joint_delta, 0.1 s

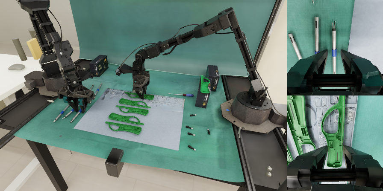R joints -5 33 -5 0 63 -5, 38 7 20, 1 -1 -100, 100 1 1, 31. L joints -32 -1 49 0 42 -123, -140 250 14, 0 0 -100, 1 -100 0, 26. Camera -630 -188 493, 79 22 -57, 27 -96 -1

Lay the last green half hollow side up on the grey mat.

R498502496504503496515 L500500500500500500474
